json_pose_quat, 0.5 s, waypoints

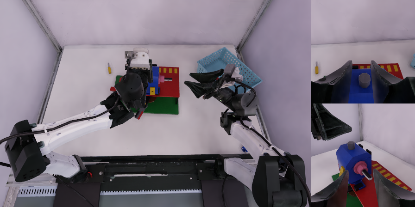R 294 -158 305, 52 80 29, 84 -54 -1, 39. L 354 22 333, 99 -9 6, -10 -100 2, 27. Camera -89 -10 837, 47 -2 -88, -2 -100 1
{"right": {"position": [0.294, -0.158, 0.305], "rotation": [0.386, -0.524, -0.281, -0.705], "gripper": 0.039}, "left": {"position": [0.354, 0.022, 0.333], "rotation": [0.043, 0.686, -0.024, 0.726], "gripper": 0.027}}

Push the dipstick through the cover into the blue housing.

{"left": {"position": [0.441, 0.055, 0.334], "rotation": [-0.037, 0.744, -0.061, 0.664], "gripper": 0.026}}
